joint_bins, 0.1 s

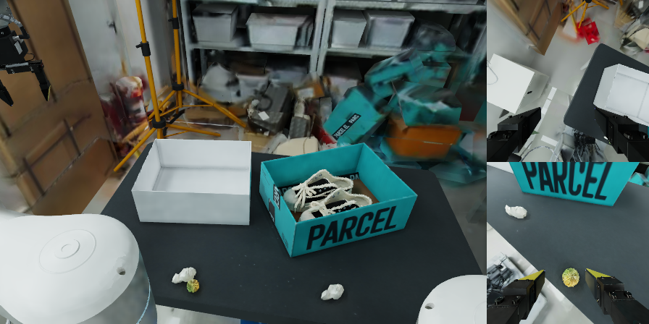R joints -101 113 -57 119 -67 71 23, 501 -403 59, 37 31 -88, 64 -77 0, 60. L joints 91 85 -39 61 108 -35 -89, 714 721 425, 1 -3 -100, 46 -89 3, 84. Camera 64 5 830, 77 15 -63, 19 -98 0

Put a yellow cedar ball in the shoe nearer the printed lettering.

127 128 127 128 130 128 126 181 128 128 128 128 128 128 128 255
